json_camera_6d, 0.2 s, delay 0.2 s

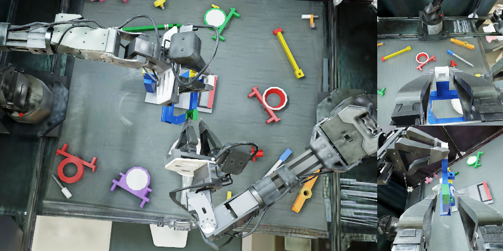R 15 -2 736, -9 -88 48, 81 21 54, 27. L 41 -93 730, 82 22 52, -8 96 -28, 22. Camera 1031, 0 -23 -97
{"right": {"position": [0.015, -0.002, 0.736], "rotation": [0.575, -0.435, -0.693, 0.813, 0.211, 0.542], "gripper": 0.027}, "left": {"position": [0.041, -0.093, 0.730], "rotation": [0.564, -0.188, -0.804, -0.081, 0.956, -0.281], "gripper": 0.022}}

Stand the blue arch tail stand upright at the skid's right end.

{"right": {"position": [0.013, -0.014, 0.743], "rotation": [0.576, -0.431, -0.694, 0.814, 0.227, 0.535], "gripper": 0.027}, "left": {"position": [0.041, -0.093, 0.731], "rotation": [0.565, -0.188, -0.804, -0.081, 0.956, -0.281], "gripper": 0.000}}
